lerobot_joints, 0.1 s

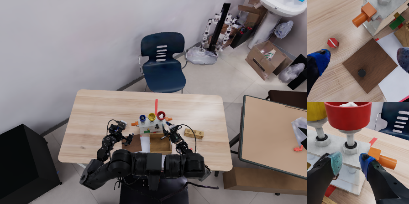R joints 5 25 -36 70 20 6 23, 341 -46 147, 82 56 -12, 56 -83 -1, 24. L joints 23 -48 -3 112 -43 -13 37, 268 202 174, 63 -33 -71, -46 -89 0, 93. Camera -176 15 1324, 50 2 -86, 4 -100 1
{"right_j1.pos": 5.1, "right_j2.pos": 24.7, "right_j3.pos": -36.2, "right_j4.pos": 70.0, "right_j5.pos": 20.5, "right_j6.pos": 6.1, "right_j7.pos": 23.0, "right_grip.pos": 26, "left_j1.pos": 23.4, "left_j2.pos": -47.6, "left_j3.pos": -3.4, "left_j4.pos": 112.1, "left_j5.pos": -42.9, "left_j6.pos": -13.3, "left_j7.pos": 37.1, "left_grip.pos": 100}

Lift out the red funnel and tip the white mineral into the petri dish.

{"right_j1.pos": 5.3, "right_j2.pos": 24.5, "right_j3.pos": -36.2, "right_j4.pos": 69.8, "right_j5.pos": 20.4, "right_j6.pos": 6.2, "right_j7.pos": 23.8, "right_grip.pos": 27, "left_j1.pos": 23.4, "left_j2.pos": -47.6, "left_j3.pos": -3.4, "left_j4.pos": 112.1, "left_j5.pos": -42.9, "left_j6.pos": -13.3, "left_j7.pos": 37.1, "left_grip.pos": 100}
